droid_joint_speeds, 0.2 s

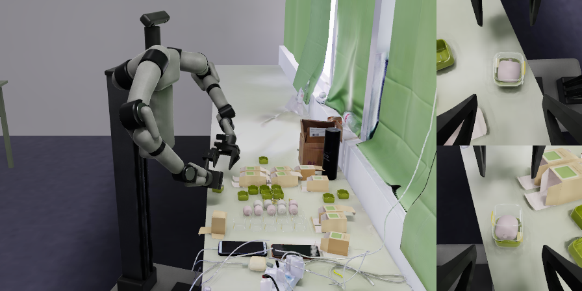R joints -28 60 -82 -99 16 -24 -22, 282 -40 72, 2 88 -47, 100 -2 0, 64. L joints 9 80 -34 -140 4 11 -40, 283 72 88, -3 -70 -71, -100 4 1, 64. Torso joints 678. Base. Camera 847 -1666 844, -30 89 -34, 95 32 0

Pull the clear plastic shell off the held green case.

[0.16, -0.02, 0.10, 0.00, -0.01, 0.00, 0.05, 0.28, -0.02, -0.04, 0.00, 0.00, -0.02, 0.02, -0.03, 0.28, 0.000, 0.000, 0.000, 0.00]
